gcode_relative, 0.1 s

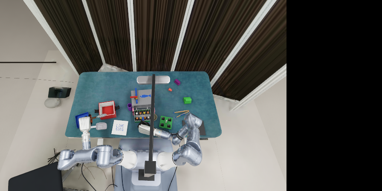R 300 28 110, 63 7 -78, -11 99 0, 27, tips -21 97 107, -39 120 132, -34 78 77, -48 82 64, -65 81 58. L 308 449 170, 64 -12 -75, 76 13 63, 12, tips -6 103 109, 12 111 143, 13 81 72, 32 79 72, 49 80 66. Camera -114 24 1347, 48 1 -88, 2 -100 0

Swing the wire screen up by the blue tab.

T1 G91 G1 X6.9 Y-0.3 Z-2.4 A0.2 B-1.2 C-0.3 S33.7
T2 G91 G1 X0.0 Y0.0 Z0.0 A0.0 B0.0 C0.0 S0.0
